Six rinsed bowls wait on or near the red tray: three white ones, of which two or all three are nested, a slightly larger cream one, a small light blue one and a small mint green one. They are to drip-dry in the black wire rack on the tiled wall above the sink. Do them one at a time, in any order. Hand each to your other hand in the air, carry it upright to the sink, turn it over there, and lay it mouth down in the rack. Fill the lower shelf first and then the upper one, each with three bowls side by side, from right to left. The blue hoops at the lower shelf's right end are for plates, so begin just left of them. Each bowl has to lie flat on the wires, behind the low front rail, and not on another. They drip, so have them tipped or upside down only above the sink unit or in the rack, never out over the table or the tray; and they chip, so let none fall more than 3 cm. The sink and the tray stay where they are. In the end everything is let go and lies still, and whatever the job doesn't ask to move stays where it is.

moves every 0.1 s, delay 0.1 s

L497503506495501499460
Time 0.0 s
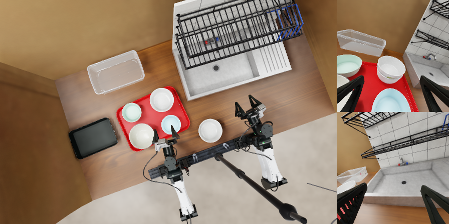C586 R602773284455499589585530543095 L495779244478508597592468524096

L493505513490502499460
L487508526479505497460
L484502536473508498475
L482499546470510498486
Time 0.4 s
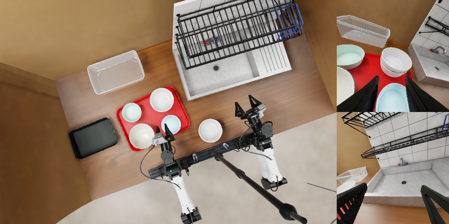C586 R602773284455499589585530543095 L490787250480535591589468532034

L481499550469512499500
L478500550468512499500
L475501551469512499500
L474496551474511500500
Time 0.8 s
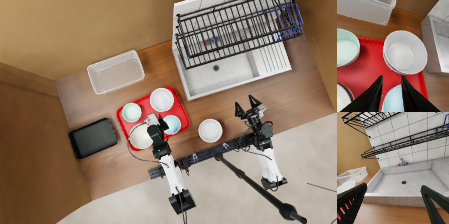C586 R602773284455499589585530543095 L484794264495575566590475536032

L474498548476510501500
L479497537483508502500
L482496529489506503500
L490494517495504504500
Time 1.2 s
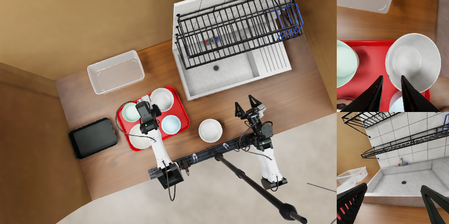C586 R602773284455500589585530543095 L478796275503590543592481535032

L493493512500503504500
L497494508501502503500
L498494507501502503500
L498494507501502502500
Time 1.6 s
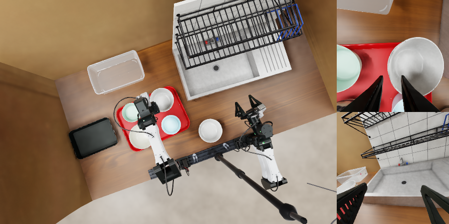C586 R602773284455500589585530543095 L477795277502591542592482534032

L498495506501502502500
L499497505
L500499503
L500499502
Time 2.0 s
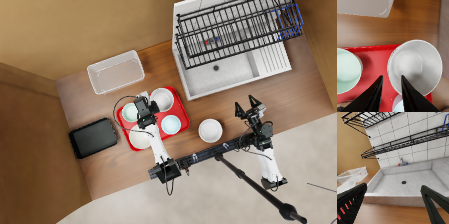C586 R602773284455500589585530543095 L476794278502591542593483532032

hold
hold
L498507503501500501500
L497515506502500501500
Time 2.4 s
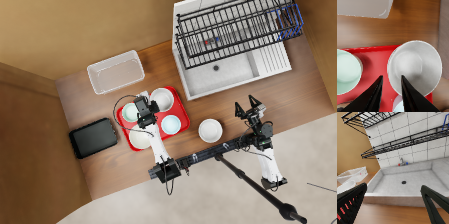C586 R602773284455500589585530543095 L476794279501590543593484532032

L497524507502500501500
L500533501500500500500
L502534496
L503530495497500499500
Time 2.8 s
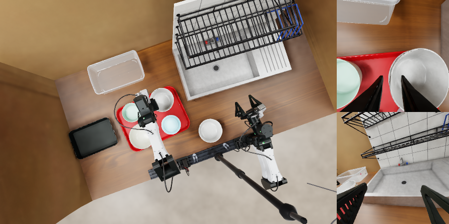C586 R602773284455500589585530543095 L474800283499588547594484531032

L503520495
L503514494
L503510494
L503509494
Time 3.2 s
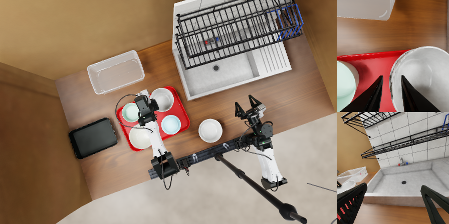C586 R602773284455500589585530543095 L474803283499589546594485531032

L503509494
L503509494
L502506496
L501503498
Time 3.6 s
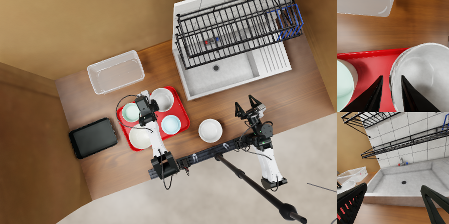C586 R602773284455500589585530543095 L475805281500589545594484531032

hold
hold
R492499502495499497460 L500499500500500500468
R484497504490498494460 L500499500501500500468
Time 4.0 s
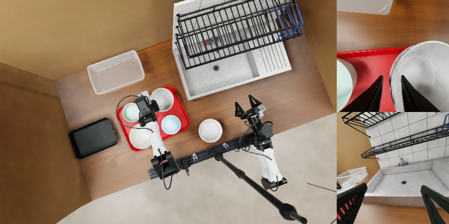C586 R601774284454501589585530543074 L475805281500589545594484531010

R470490509481496488460 L500499501501500500490
R462475514478496484477
R455469519475496481489
R453469521474497481500
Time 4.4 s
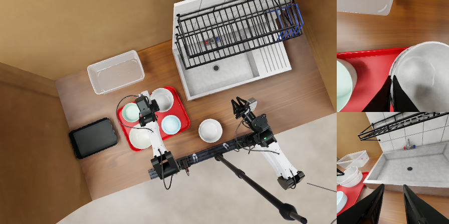C586 R588777285449541576586527543034 L475805281500589545594484531005

R450467522474497482500 L499492500
R447466523473497484500 L499485501
R443466523473496485500 L498476503
R439467523473495486500 L497468506
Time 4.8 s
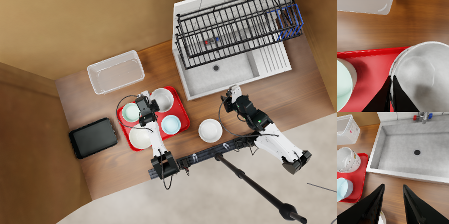C586 R573774290465581547591517539034 L476805280501591542594484532005

R438470521475494489500 L496457512504500501496
R439475519475493491500 L496451514505500501496
R450480513482495495500 L513448511505501501496
R458484511488496500500 L529445508506503501496
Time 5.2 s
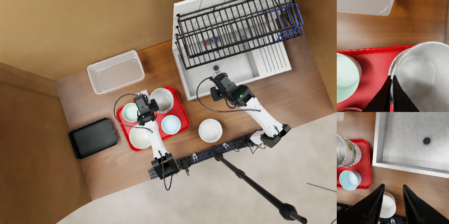C586 R558768295482597516592511539034 L476797281501592540594485532005

R473488505495497503500 L550447510506506501496
R482491503499498504500 L560447515507506500496
R488495500500499503500 L565451517506506500496
R490497500 L566456515505505499496
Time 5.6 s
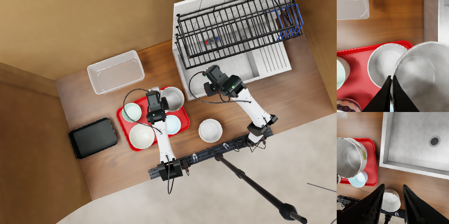C586 R554765296481598511591513539034 L496788283505592539597486520005

R490499500 L557459513505503499496
R491499499 L548462513504501498496
R493499499 L533469510504499498496
R496499499 L522478510503498498496
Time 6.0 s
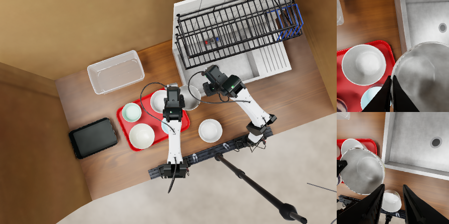C586 R552765296480597511591514540034 L515778286509591540598485511005

R498499500 L510488507501497499495
L504491506501497499496
L501491505501497499495
L500490504502498499496
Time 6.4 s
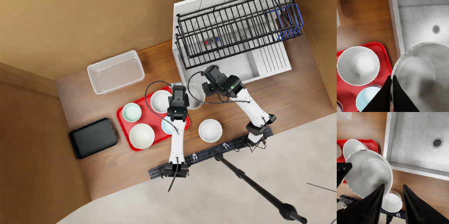C586 R551765296479597511591515540034 L517778287509591540598486512005

L501490505
L501490504
L501491504
L501495502
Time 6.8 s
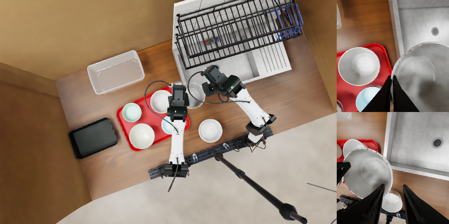C586 R551765296479597511591515540034 L517776288509591541598485513005

L501498501
hold
hold
R498507499
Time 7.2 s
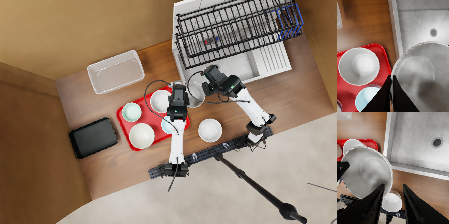C586 R551765296479597511591515540034 L517775288509591542598485513005

R496513498500500501500
R495522497
R499523493
R501515494
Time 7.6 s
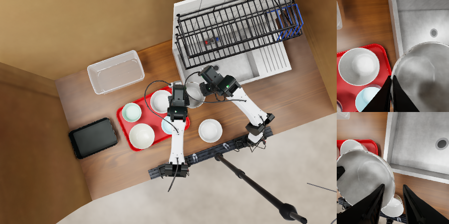C586 R548773297480598510590515540034 L517775288509590542598485513005

R502507495
R504498496
R505494495
R504491495502500503500
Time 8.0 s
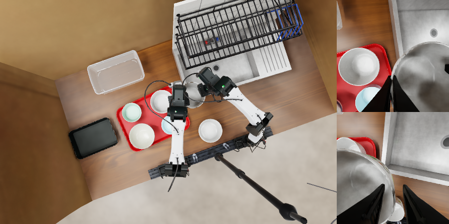C586 R548777297481598509591514540034 L517775288509590542598485513005

R504491495502500503500
R505492495
R505492495
R503492497
